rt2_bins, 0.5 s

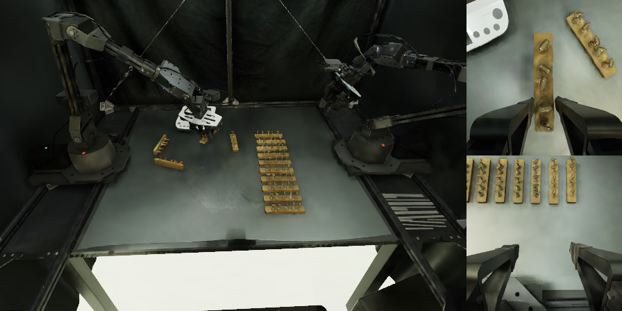R 95 -322 161, 1 57 -82, 100 -1 1, 54. L 89 97 60, 33 -19 -93, -49 -87 0, 22. Camera -696 24 588, 79 -3 -62, -4 -100 -1

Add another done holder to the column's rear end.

0 128 128 128 128 128 128 0 141 99 134 128 129 94 255
